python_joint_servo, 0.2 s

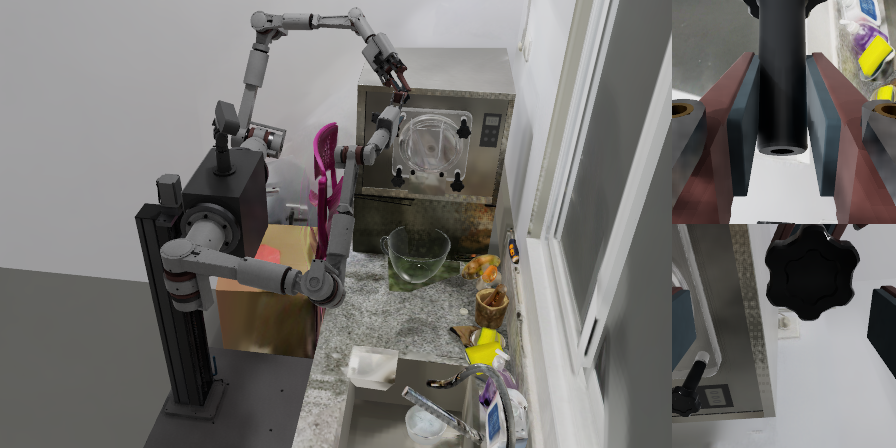R joints 3 76 39 -97 -92 -40 103, 546 132 900, 18 98 -1, 8 0 100, 66. L joints 101 -60 -108 -82 -17 -52 -63, 545 218 914, 54 -71 -45, -64 0 -77, 16. Torso joints 601. Base. Head 24 24. Camera 614 -1531 1631, -12 82 -56, 99 15 0
right.servo_j([0.053, 1.321, 0.685, -1.686, -1.603, -0.703, 1.796])
right.gripper.move(0.066)
left.servo_j([1.766, -1.043, -1.878, -1.423, -0.301, -0.901, -1.091])
left.gripper.move(0.016)
torso.move(0.601)
base.move(0.000, 0.000, 0.000)
head.move(0.420, 0.419)

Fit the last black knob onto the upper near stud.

right.servo_j([0.068, 1.347, 0.685, -1.654, -1.602, -0.707, 1.797])
right.gripper.move(0.067)
left.gripper.move(0.000)
head.move(0.418, 0.421)
